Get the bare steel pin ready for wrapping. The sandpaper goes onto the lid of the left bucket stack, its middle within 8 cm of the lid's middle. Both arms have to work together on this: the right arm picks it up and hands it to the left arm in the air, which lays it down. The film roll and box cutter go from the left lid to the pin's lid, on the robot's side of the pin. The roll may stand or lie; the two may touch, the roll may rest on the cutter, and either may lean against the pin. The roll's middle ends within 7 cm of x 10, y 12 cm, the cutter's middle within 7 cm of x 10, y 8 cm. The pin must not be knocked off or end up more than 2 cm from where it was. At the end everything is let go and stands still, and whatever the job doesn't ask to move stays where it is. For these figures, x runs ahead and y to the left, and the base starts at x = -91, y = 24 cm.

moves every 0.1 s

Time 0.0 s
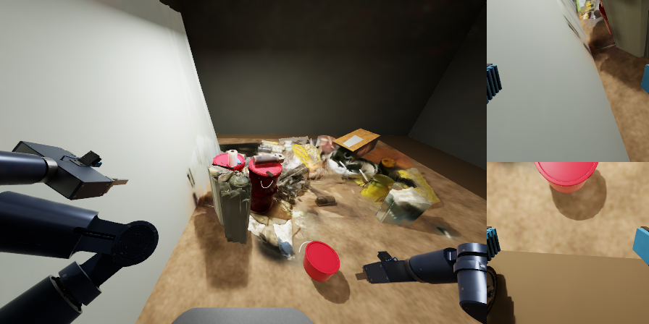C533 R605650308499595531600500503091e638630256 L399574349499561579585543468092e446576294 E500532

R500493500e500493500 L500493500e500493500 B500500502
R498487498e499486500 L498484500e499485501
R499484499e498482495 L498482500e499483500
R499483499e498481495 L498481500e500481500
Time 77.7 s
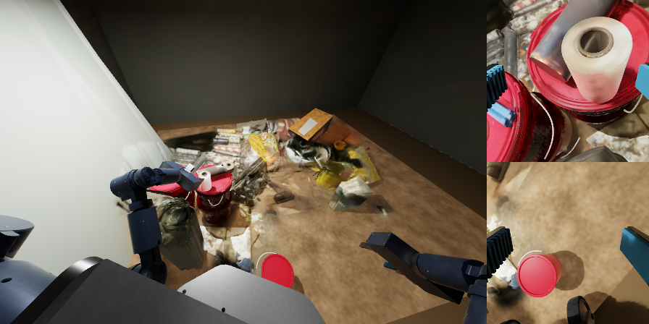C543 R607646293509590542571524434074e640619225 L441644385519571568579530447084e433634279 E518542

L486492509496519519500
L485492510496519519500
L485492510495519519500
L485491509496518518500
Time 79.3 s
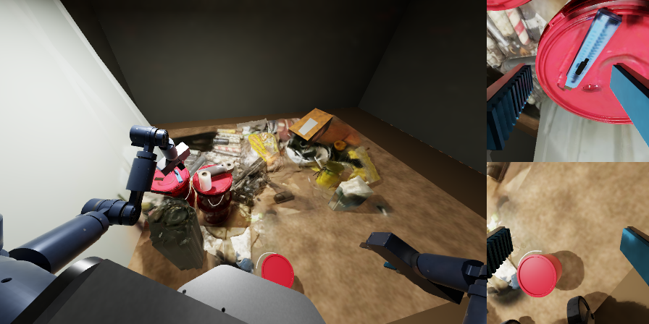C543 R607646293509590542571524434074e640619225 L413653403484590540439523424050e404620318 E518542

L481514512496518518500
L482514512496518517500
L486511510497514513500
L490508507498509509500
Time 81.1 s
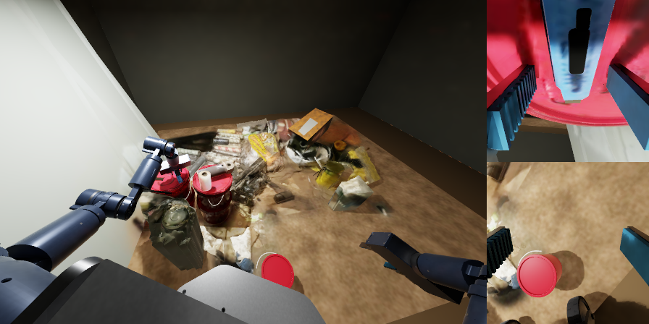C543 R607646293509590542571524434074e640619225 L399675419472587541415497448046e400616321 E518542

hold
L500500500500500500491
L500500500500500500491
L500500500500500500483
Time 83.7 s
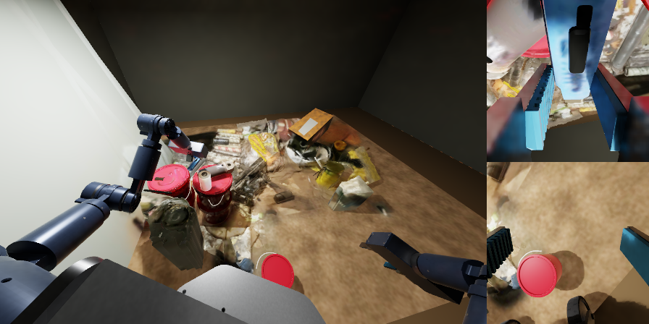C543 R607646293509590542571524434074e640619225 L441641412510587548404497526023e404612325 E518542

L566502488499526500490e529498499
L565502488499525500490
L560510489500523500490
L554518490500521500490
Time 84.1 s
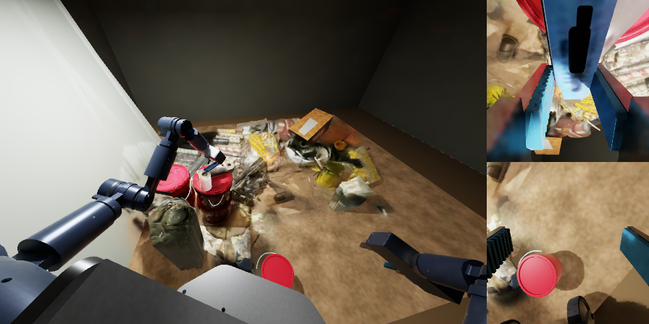C543 R607646293509590542571524434074e640619225 L472644406529588539423497564023e416611325 E518542

L533532494500513500490
L514543498500505499490
L504546498
L501543499
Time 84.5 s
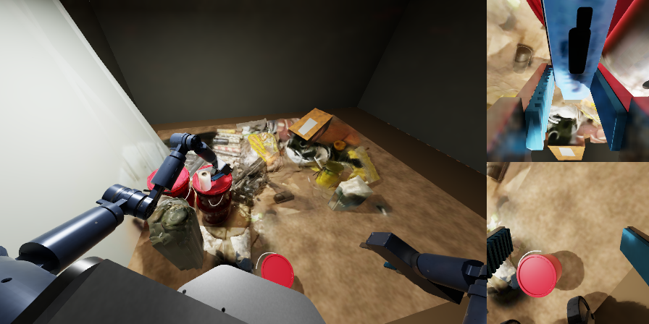C543 R607646293509590542571524434074e640619225 L478662405533587537429497570023e418615321 E518542

L500536499
L500530499
L500521499
L500514500
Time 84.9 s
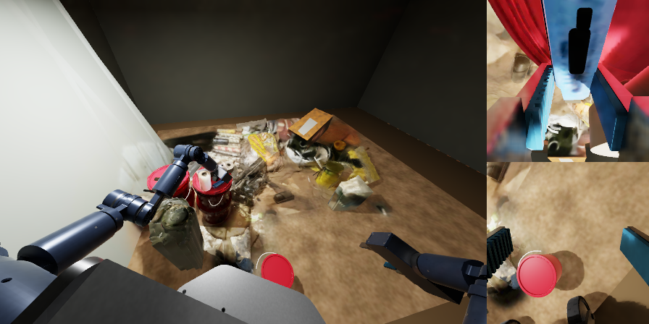C543 R607646293509590542571524434074e640619225 L478674404532587536429497570023e418619318 E518542

L500510500
L500508500
L501504500
hold
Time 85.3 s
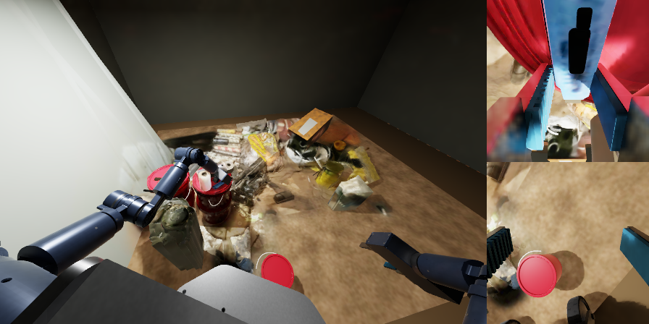C543 R607646293509590542571524434074e640619225 L478676404533587536429497570023e418619317 E518542

L500499500500500500515
L500500500500500500515
L500500500500500500505
hold
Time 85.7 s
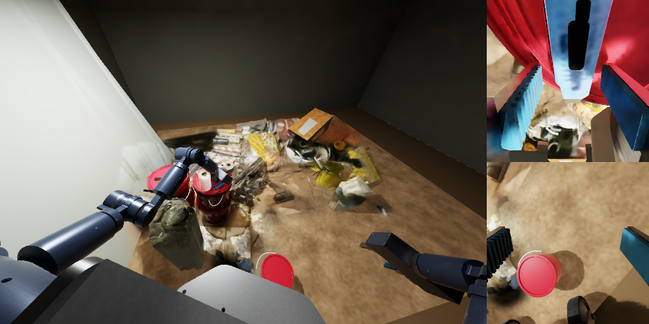C543 R607646293509590542571524434074e640619225 L478676404533587536429497570038e418619317 E518542

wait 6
L500487500
L500474500
L500466500
L500463499
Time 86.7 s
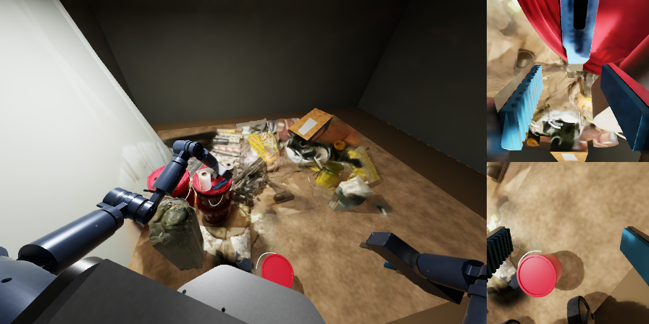C543 R607646293509590542571524434074e640619225 L479665404533587536430497571038e418616319 E518542

L501453498
L500444497
L499442489
L498444482
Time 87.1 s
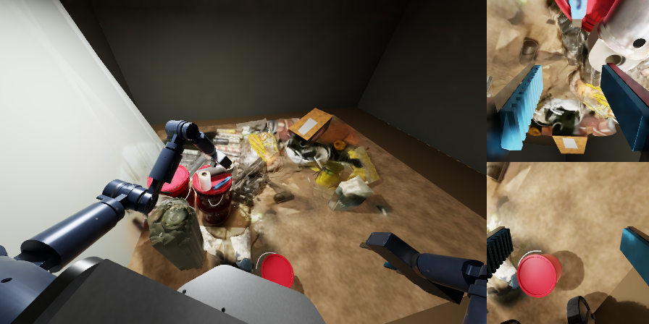C543 R607646293509590542571524434074e640619225 L479642400533587536430497571038e419611324 E518542

L496453473
L495461465e505499499
L496472470e506500498
L497482478
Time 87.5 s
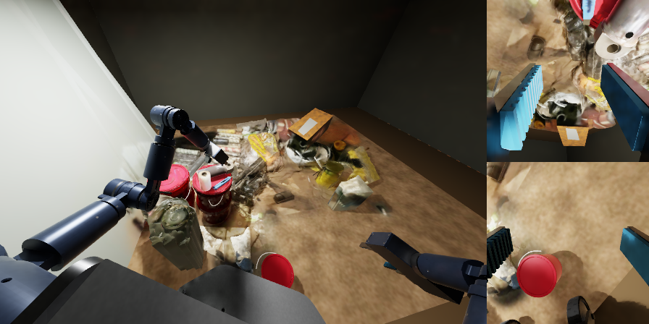C543 R607646293509590542571524434074e640619225 L477626388533587537429497571038e420609325 E518542

L498491489
L500498498
hold
hold
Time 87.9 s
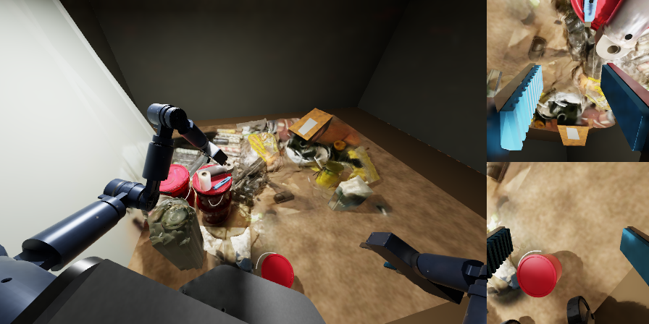C543 R607646293509590542571524434074e640619225 L476625386533587537429496571038e420609325 E518542

hold
hold
hold
hold
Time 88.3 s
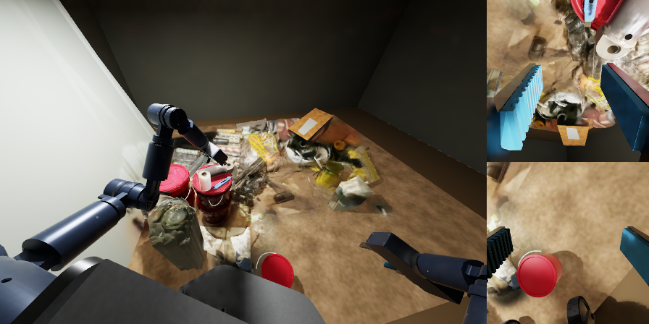C543 R607646293509590542571524434074e640619225 L476625386533587537429496571038e420609325 E518542

hold
hold
hold
hold
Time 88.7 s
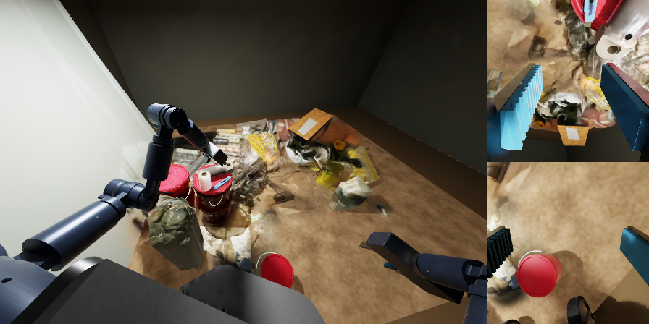C543 R607646293509590542571524434074e640619225 L476625386533587537429497571038e420609325 E518542

hold
hold
hold
hold
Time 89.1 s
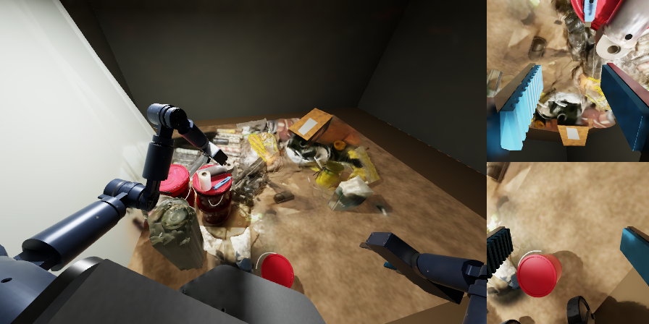C543 R607646293509590542571524434074e640619225 L476625386533587537429497571038e420609325 E518542

done
